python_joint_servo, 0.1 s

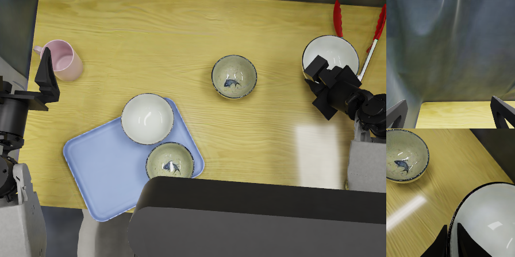R joints 17 -15 -2 124 38 -36 65, 444 -188 151, 53 42 -73, 77 -59 22, 11. L joints -38 7 28 -144 22 24 12, 383 365 365, 100 0 -7, 0 -100 0, 89. Camera 160 55 1006, 18 1 -98, 7 -100 0
right.servo_j([0.299, -0.259, -0.032, 2.171, 0.656, -0.626, 1.127])
right.gripper.move(0.011)
left.servo_j([-0.658, 0.116, 0.491, -2.512, 0.385, 0.417, 0.205])
left.gripper.move(0.089)

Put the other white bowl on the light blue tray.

right.servo_j([0.299, -0.263, -0.020, 2.174, 0.655, -0.619, 1.133])
right.gripper.move(0.000)
